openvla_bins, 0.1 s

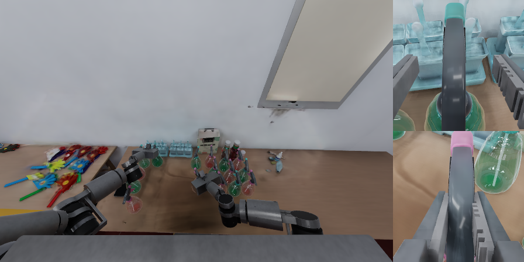R 10 272 773, -38 -4 92, 89 -30 35, 12. L -321 132 924, 10 -11 99, 99 7 -9, 46. Base. Camera 895, 0 -75 -66

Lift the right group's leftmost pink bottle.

128 128 128 128 128 128 0 127 128 123 128 128 128 150 128 128 128
